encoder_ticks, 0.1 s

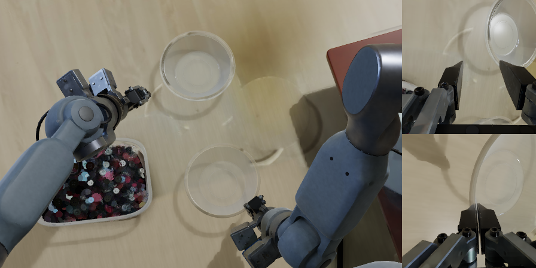R joints 9 80 -128 101 63 -31 45, 295 -78 57, 43 16 -89, 83 30 46, 3. L joints 13 -53 50 -74 -124 22 -29, 560 75 147, 33 -40 -85, 15 -87 47, 39. Camera 110 79 1428, 26 -8 -96, -29 -96 0
2150,2964,589,3201,2761,1692,2560,3,2201,1440,2616,1205,632,2296,1723,39

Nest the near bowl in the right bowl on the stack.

2193,2951,597,3256,2773,1675,2567,0,2201,1440,2616,1205,632,2296,1723,41
